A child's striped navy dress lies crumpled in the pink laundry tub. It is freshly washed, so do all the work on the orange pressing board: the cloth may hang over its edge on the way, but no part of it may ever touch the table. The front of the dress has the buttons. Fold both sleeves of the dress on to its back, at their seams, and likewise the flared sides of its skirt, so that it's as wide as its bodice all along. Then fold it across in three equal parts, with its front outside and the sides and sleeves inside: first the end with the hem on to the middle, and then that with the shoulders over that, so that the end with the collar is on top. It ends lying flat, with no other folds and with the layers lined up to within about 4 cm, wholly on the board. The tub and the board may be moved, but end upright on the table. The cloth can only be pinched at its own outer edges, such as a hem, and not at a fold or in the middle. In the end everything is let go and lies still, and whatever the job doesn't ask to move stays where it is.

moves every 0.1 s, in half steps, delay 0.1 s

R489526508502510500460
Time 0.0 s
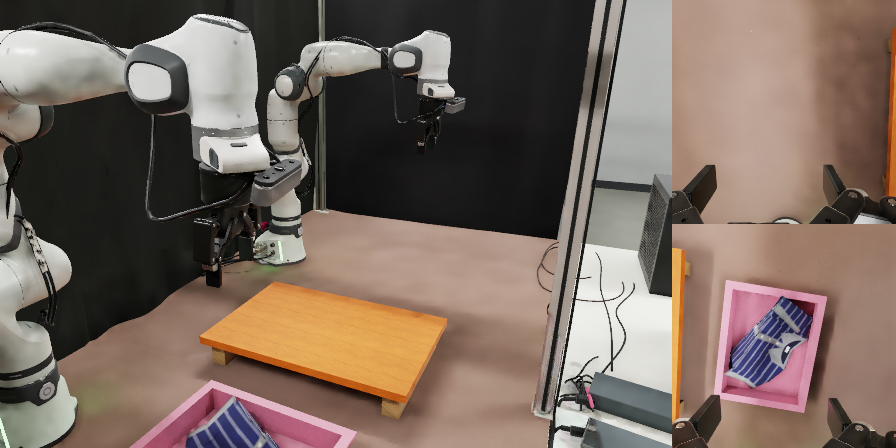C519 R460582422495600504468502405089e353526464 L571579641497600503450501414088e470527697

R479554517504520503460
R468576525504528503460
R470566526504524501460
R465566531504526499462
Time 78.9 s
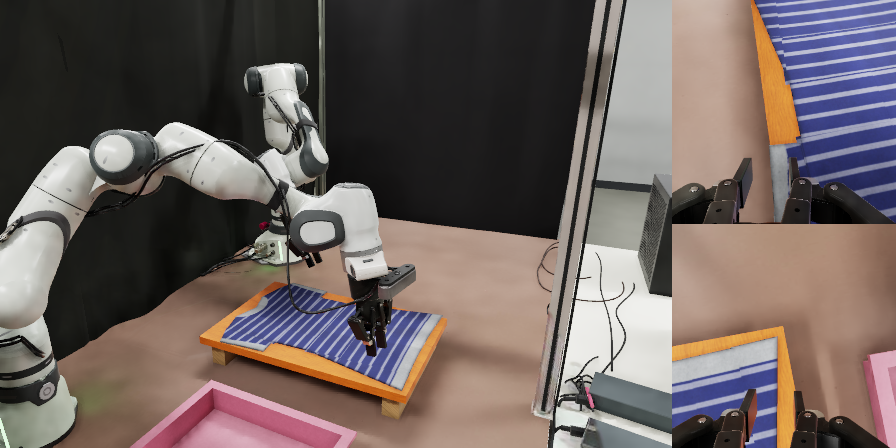C519 R522653483515598486439498420034e396556500 L486651593542586472443502418034e449525703

R525502498 L506516489501492506500
R523502497 L506516489501492506500
R523502497 L505516491501494504500
R519502495 L503512492
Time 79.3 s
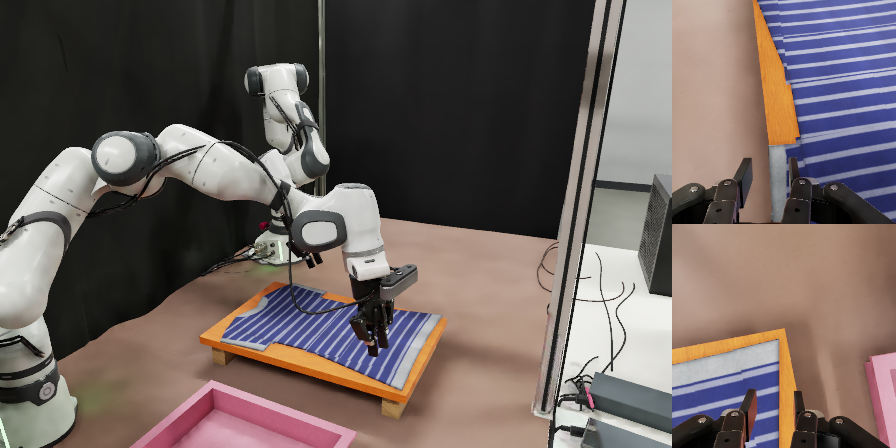C519 R524653483515598487439499421034e397557500 L486652592541587474445500416034e450525701

R515502496 L501508496
R508502499
hold
L502496502
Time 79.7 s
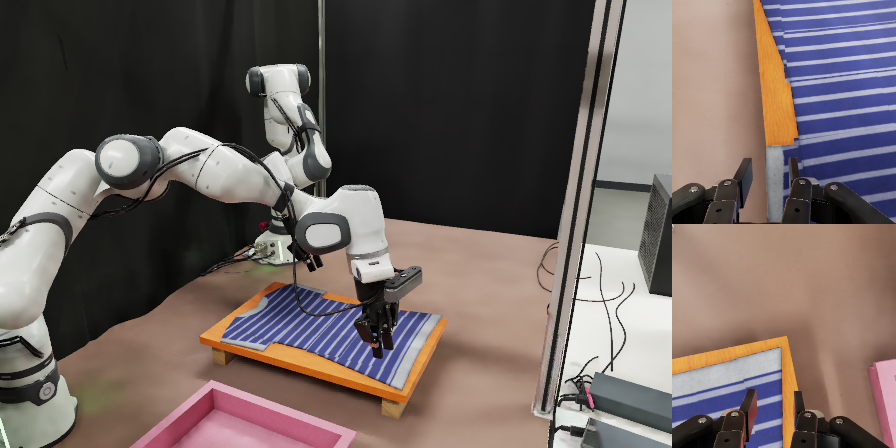C519 R525654482516598487438500421034e399558499 L486654592540588475446500416034e451525699

R498498502 L502494502
R496498499 L501496504
R496498499 L501496504
R496498499 L501496504
R496498499 L501496504
R496498499 L501496504
R496498499 L501496504
R496498499 L499496504
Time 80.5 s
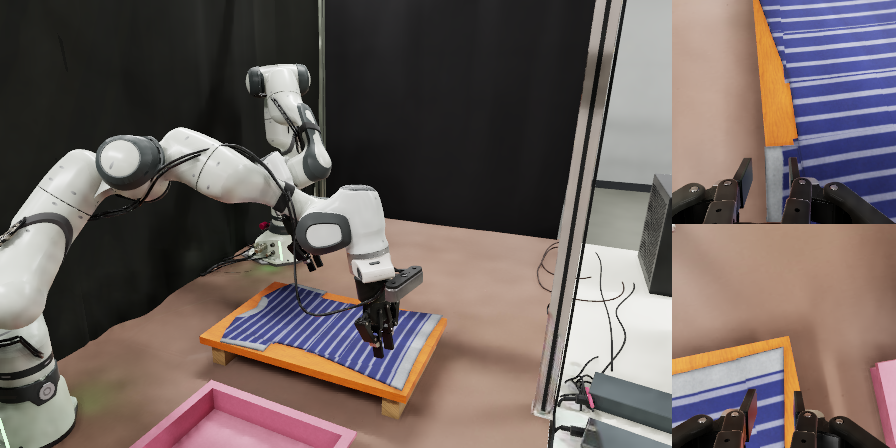C519 R526654483516598487438500421034e399559499 L486653591541588474446500416034e451525699

R496498499 L499498504
R496498499 L499500506
R496498499 L499502506
R496498499 L499502506
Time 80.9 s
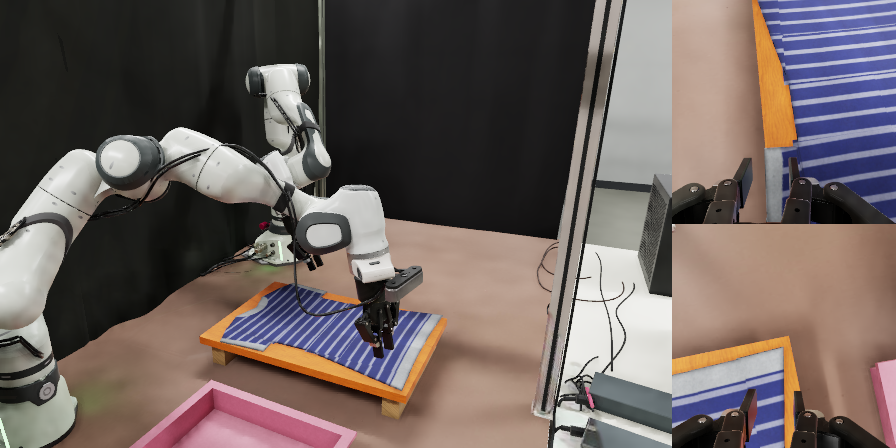C519 R526654483516598487438500421034e399559499 L486653591541587474446500416034e451525700

R496498499 L499502504
R496498499
R496498499
R496500499
hold
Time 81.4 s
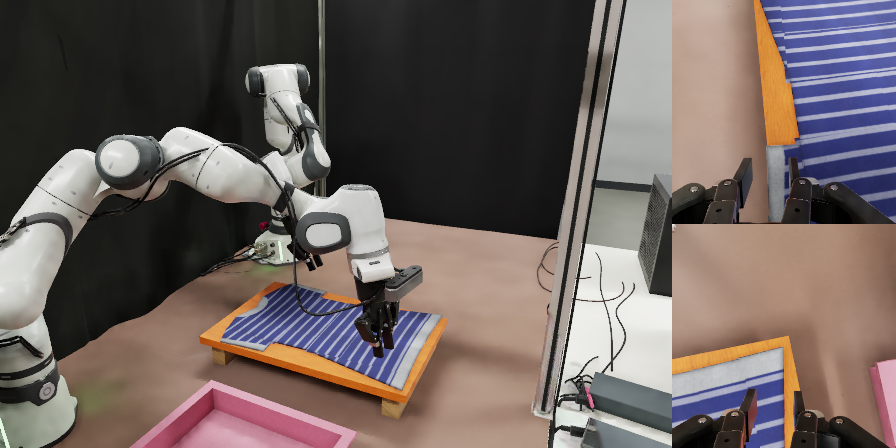C519 R526654483516598487438500421034e399558499 L486653592541587474446501416034e450525700

hold
hold
hold
hold
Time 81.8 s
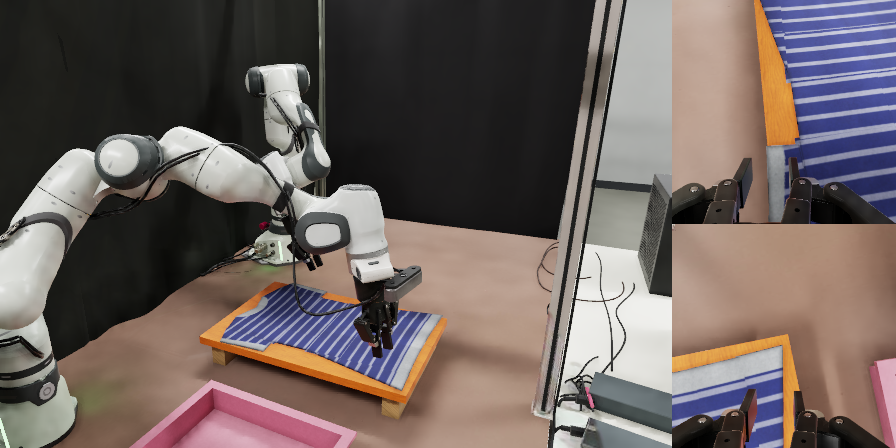C519 R525654483516598488439500421034e398558499 L486653592541587474446501416034e451525700

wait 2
R507528495500496500500 L495526503500496500500
R511554494500492500500 L491548507500492500500
R517572493500492500500 L485566508500490502500
R523570495501494496500 L483564505501492504500
R527568496501496496500 L486564500501494504500
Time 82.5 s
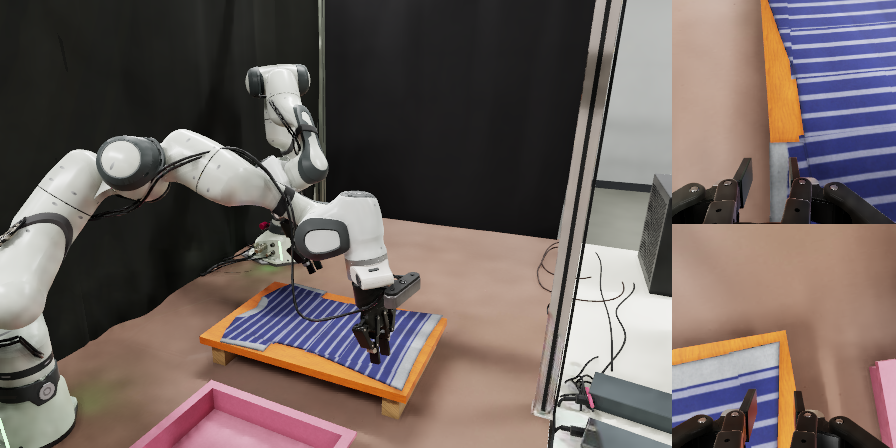C519 R524658482514598488441498419034e399559499 L486657594544586475449501414034e451525697

R525560498 L493558495
R524554502 L496552489
R524544502 L494544485
R524540502501498494500 L493538481
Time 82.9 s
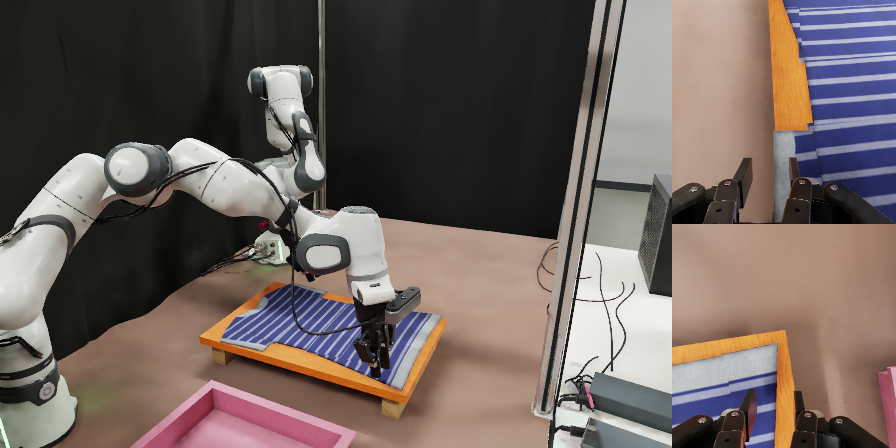C519 R524666481514598488442498419034e401562500 L485664596544586476451501413034e454526692

R524536502501498494500 L493534481
R522534501 L493532481
R522534501 L495532481
R520534501 L495534483
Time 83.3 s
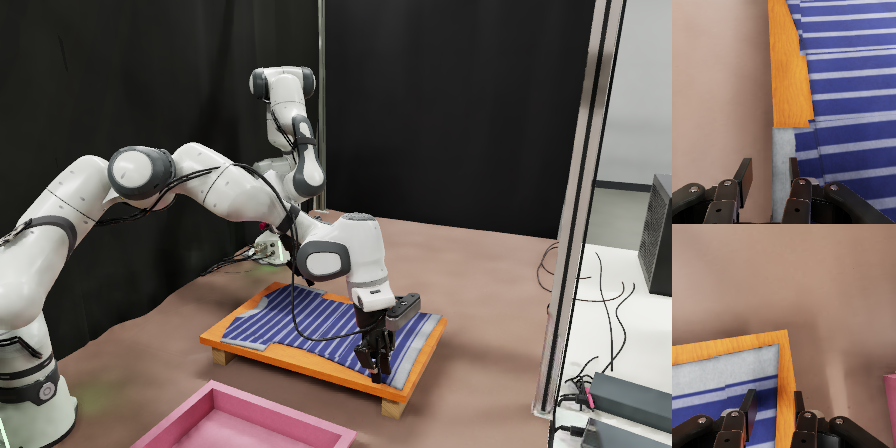C519 R525669481514598487443498418034e402564500 L485668595544586476451501413034e456527689

R520530501 L495530483
R520524501 L493526483
R520522501 L493520483
R520522501 L494516485
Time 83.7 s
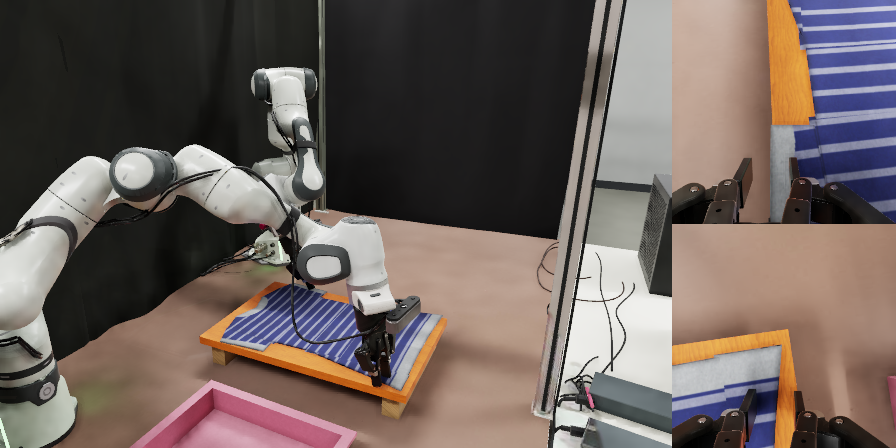C519 R525671482514598487443498418034e403565500 L485670595544586476451501413034e457527687

R520522501 L494512485
R518520499 L494512487
R514520498 L496512487
R512520498 L495510491
